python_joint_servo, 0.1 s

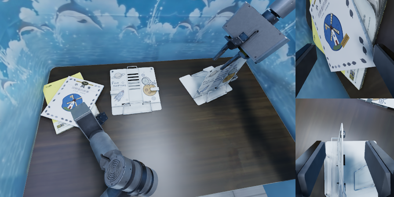R joints 158 -92 -80 -57 20 128 -98, 549 -191 214, -8 44 -90, 95 30 6, 35. L joints -85 -100 148 -111 63 101 24, 458 279 78, 68 40 -62, -53 -32 -79, 50. Camera 228 129 581, 48 -13 -87, -14 -99 7
right.servo_j([2.749, -1.611, -1.400, -0.995, 0.349, 2.231, -1.702])
right.gripper.move(0.035)
left.servo_j([-1.477, -1.737, 2.576, -1.930, 1.106, 1.759, 0.420])
left.gripper.move(0.050)

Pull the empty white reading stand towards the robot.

right.servo_j([2.757, -1.618, -1.435, -0.983, 0.319, 2.228, -1.694])
right.gripper.move(0.028)
left.servo_j([-1.478, -1.735, 2.578, -1.930, 1.104, 1.761, 0.417])
